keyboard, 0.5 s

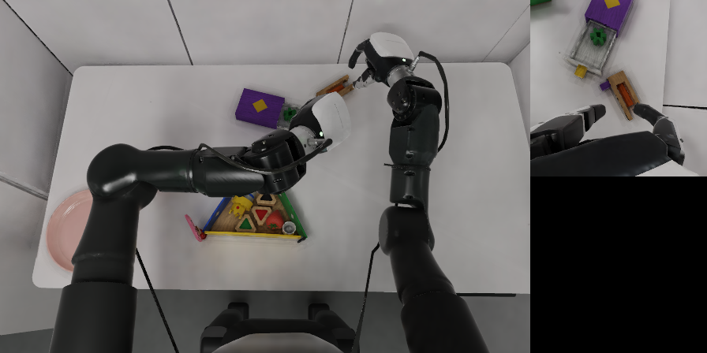R 182 732 489, -39 92 5, -10 -10 99, 34, tips -12 125 171, -9 182 168, -14 119 104, -35 126 109, -55 129 107. L 57 664 307, -39 86 33, 86 22 46, 18, tips 2 130 173, 0 171 169, 10 120 106, 31 124 110, 49 127 105. Camera 849, -3 95 32, 100 3 0

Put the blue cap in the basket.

R> z6 L> d11 f57 s2 k5 q14 l13 x18
